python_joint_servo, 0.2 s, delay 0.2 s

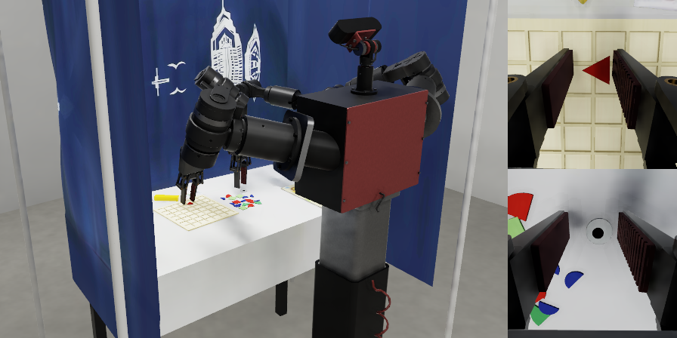R joints -23 86 100 -31 8 92 -3, 626 -148 36, 2 1 -100, 34 -94 0, 39. L joints -25 107 111 -39 143 60 -23, 644 84 26, 25 1 -97, 1 -100 0, 32. Camera -997 1147 850, 72 -60 -34, -64 -77 0
right.servo_j([-0.409, 1.504, 1.745, -0.547, 0.148, 1.607, -0.055])
right.gripper.move(0.039)
left.servo_j([-0.438, 1.860, 1.940, -0.681, 2.503, 1.042, -0.401])
left.gripper.move(0.032)

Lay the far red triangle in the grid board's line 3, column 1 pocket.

left.servo_j([-0.421, 1.859, 1.938, -0.664, 2.504, 1.037, -0.408])
left.gripper.move(0.033)
